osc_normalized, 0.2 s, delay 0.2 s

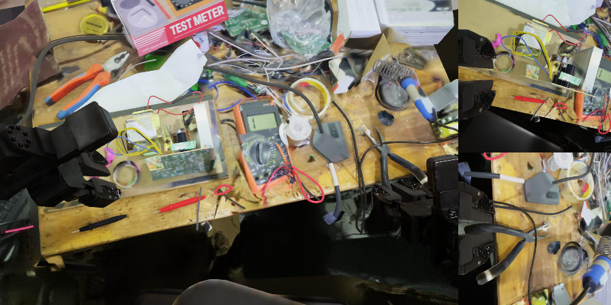R 340 -264 26, 57 13 -81, 22 -98 -1, 16. L 313 244 133, 15 -27 -95, -87 -49 0, 18. Camera 160 35 814, 29 1 -96, 4 -100 0

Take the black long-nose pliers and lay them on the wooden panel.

[-0.162, -0.060, 0.051, -0.020, 0.023, 0.014, 1.00, 0.000, 0.000, 0.000, 0.000, 0.000, 0.000, 0.57]
